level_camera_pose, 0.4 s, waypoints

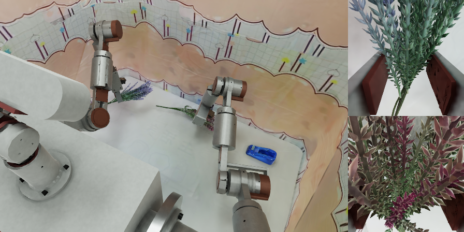R 116 871 648, -12 96 26, -37 19 -91, 45. L -248 785 689, 14 96 -24, 44 -27 -85, 32. Camera 920, 0 80 60, 100 0 0
R529718412488596526463519409045 L438696422514596476544473415032

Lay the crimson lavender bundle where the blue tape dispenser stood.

R529718412488596526462520409000 L438696422514596476544473415000
